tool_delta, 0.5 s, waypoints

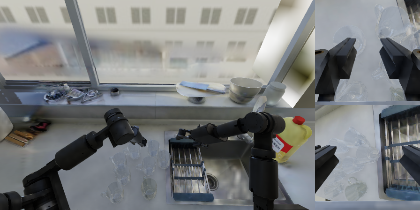R 133 572 440, -41 80 43, 87 48 -7, 78. L -98 642 479, 12 92 38, 96 -1 -30, 33. Base. Camera 805, 0 63 78, 100 0 0

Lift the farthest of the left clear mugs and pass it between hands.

R488476508516495565500 L497497528498498504502
